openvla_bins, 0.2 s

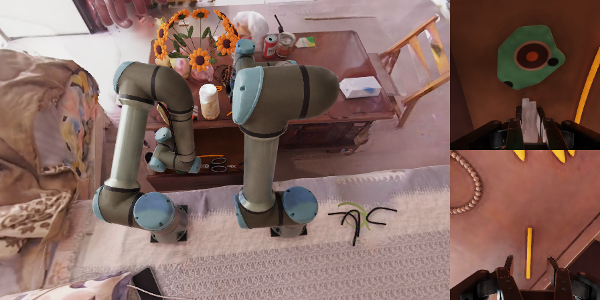R 48 -219 1154, -9 54 84, 64 68 -37, 51. L -167 93 1334, 38 52 76, -2 -82 57, 22. Camera 1409, -2 -46 -89

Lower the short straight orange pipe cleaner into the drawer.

128 130 132 128 128 128 123 128 128 128 128 128 128 0
